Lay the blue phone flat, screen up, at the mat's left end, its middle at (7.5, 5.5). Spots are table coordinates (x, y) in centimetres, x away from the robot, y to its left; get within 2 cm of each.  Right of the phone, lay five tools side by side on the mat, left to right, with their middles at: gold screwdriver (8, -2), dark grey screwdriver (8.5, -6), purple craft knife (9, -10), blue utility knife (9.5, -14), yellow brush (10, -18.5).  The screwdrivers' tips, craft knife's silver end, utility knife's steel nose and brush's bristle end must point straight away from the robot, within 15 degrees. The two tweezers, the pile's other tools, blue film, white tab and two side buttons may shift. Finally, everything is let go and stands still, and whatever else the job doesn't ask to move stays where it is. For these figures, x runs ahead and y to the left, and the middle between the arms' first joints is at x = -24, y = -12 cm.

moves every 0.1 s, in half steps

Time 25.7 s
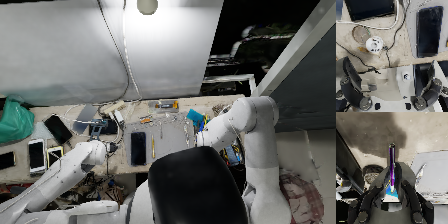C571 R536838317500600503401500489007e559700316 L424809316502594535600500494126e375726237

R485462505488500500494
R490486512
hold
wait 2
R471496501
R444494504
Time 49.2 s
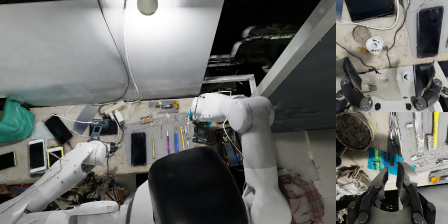C571 R530834347500600501402500519014e556701317 L424809316502594535600500494126e375726237

R500548508
R503550507498498500500
R503538505
R502524502
R500516500
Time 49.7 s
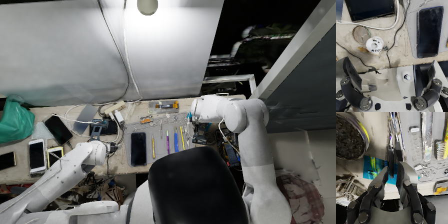C571 R531843348500600499402500518014e555710318 L424809316502594535600500494126e375726237

R500508502502498498486
R501504504502498498486e488500498
R502502502500500500493
R502502500500500500493
R502502500500500500493
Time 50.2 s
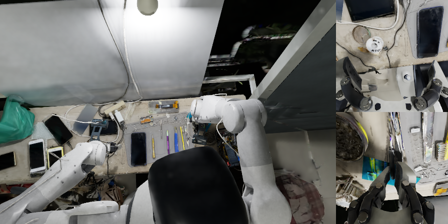C571 R530844348500600500402500518007e554710318 L424809316502594535600500494126e375726237

R502498511
R504496521
R506490532
R507486536
R503474529
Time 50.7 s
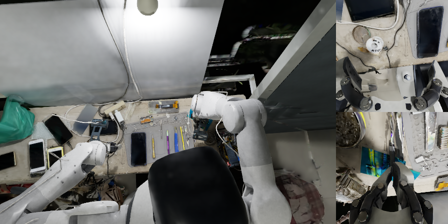C571 R531841353500600499402500518000e554710318 L424809316502594535600500494126e375726237

R496464520
R484454507
R474452495
R500500500
R500500500
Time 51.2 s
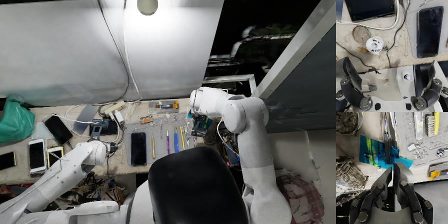C571 R530835355500600500402500518000e553705317 L424809316502594535600500494126e375726237

R503498496
R492490500
R496498497
R496498497
hold
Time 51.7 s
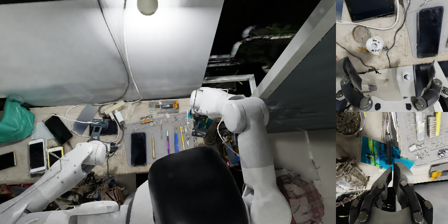C571 R530834354500600500402500518000e553705317 L424809316502594535600500494126e375726237

hold
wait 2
R504522489500500500517
R508544477500500498517
R508548477498500498514
R506538489
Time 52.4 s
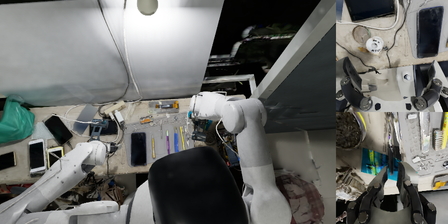C571 R530841351501600500402501518016e553709318 L424809316502594535600500494126e375726237

R504524503
R504518503
R504510503502498500483
R502504502502498500483
R504500501500500500492
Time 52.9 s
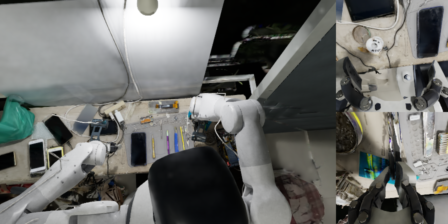C571 R530844351500600500401500517008e553712318 L424809316502594535600500494126e375726237

R504500501500500500493
R504500501500500500493
R506498511
R506496522
R506490534
R507486536
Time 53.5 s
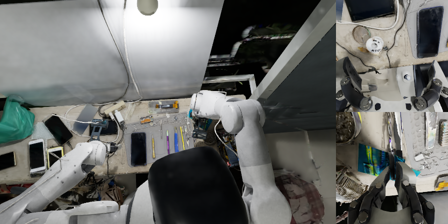C571 R531842355500600500401500517008e553712318 L424809316502594535600500494126e375726237

R503474529
R499466518
R484456507
R474452497
R479470494
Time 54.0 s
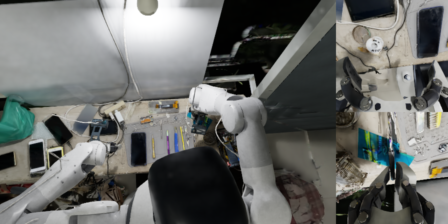C571 R529834358501600500402501517008e552707317 L424809316502594535600500494126e375726237

R492490498
hold
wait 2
R498500500500530500493
R498500500500560500493
R498500500500578500493
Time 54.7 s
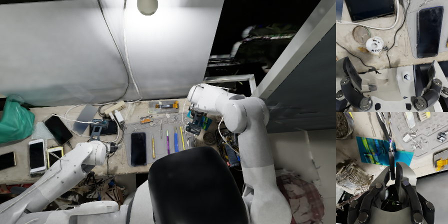C571 R528833358501600500411501546008e554706318 L424809316502594535600500494126e375726237

R498500500500590500493
R496500499500592502493
R496500501500592502493
R500500502500592500493
R500500502500592500493
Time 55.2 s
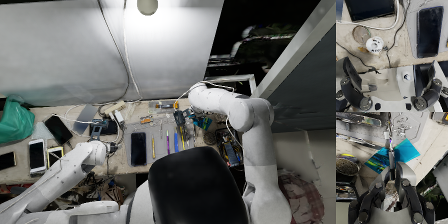C571 R528833358500600499469501595008e559708318 L424809316502594535600500494126e375726237

R502500502500592500493
R502500502500592500493
R500500502500592500493
R498500502500592500493
R477496481500562500493
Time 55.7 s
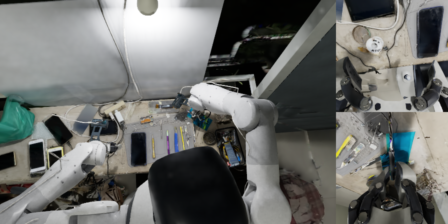C571 R528833358500600500556500583008e562710319 L424809316502594535600500494126e375726237

R455494459500532500493e478484496
R458496462500512502493e471480494
R466496465502512500493
R463496460502520498493
R443496444498522500493
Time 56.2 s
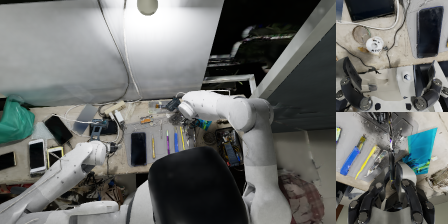C571 R517832348500600500571500570008e557707318 L424809316502594535600500494126e375726237

R460496464500514500493
R462500466500514502493
R453502456500520500493e467494494
R441502444500522502493e459494492
R464500465500512500493
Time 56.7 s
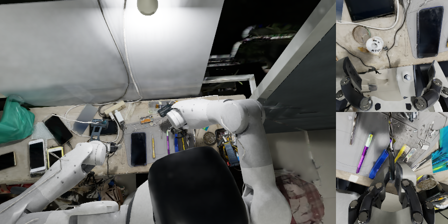C571 R506832337499600500582501557008e551707317 L424809316502594535600500494126e375726237

R468502467500514500493
R455504459502522500493
R442508442500522500493
R461506458498512500493e471506492
R461510460498514502495e471508492
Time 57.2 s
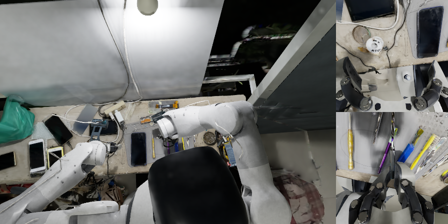C571 R497833328499600500589501545005e546709316 L424809316502594535600500494126e375726237

R458514463502520500500
R452516454500520500500
R462512464500514502500
R470516474500516502500e469512490
R500500500500500500500
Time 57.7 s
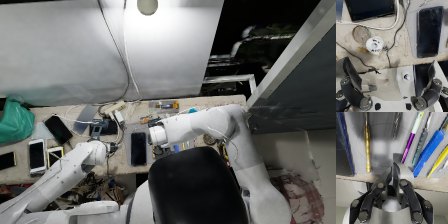C571 R488837320499600501596501528000e540714315 L424809316502594535600500494126e375726237

R500500500500500500500
R501500504502506500500
R495502493
hold
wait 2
R514500523498504500516
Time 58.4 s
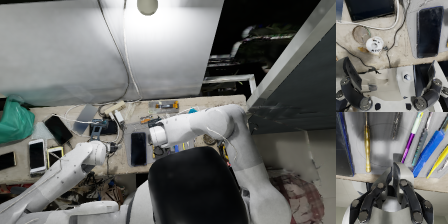C571 R488837320498600501596501529000e540713315 L424809316502594535600500494126e375726237

R525500539498506498516
R531500553500508498513
R516500532
R515500527e496490497
R514498525500504498500e494490497
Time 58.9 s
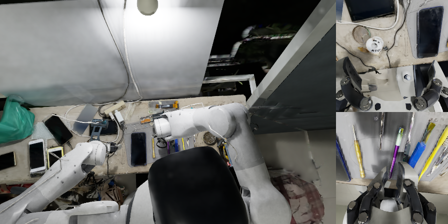C571 R492837327499600499597502525015e542712315 L424809316502594535600500494126e375726237

R519498530
R514500523
R513500519
R509500516500502500500
R509498516
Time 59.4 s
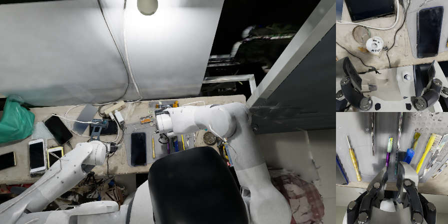C571 R495836331499600499597501523015e542711315 L424809316502594535600500494126e375726237

R509500516500504500500
R509500516
R508500514e493494497
R505500507e491494496
R503500507
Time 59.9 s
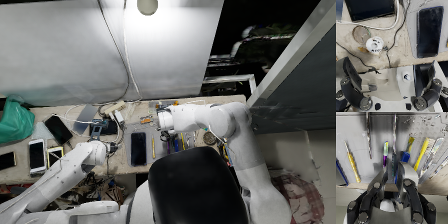C571 R496836333499600498598501522015e542711315 L424809316502594535600500494126e375726237

R501500504
hold
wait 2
R502518500
R502534498
R503536496
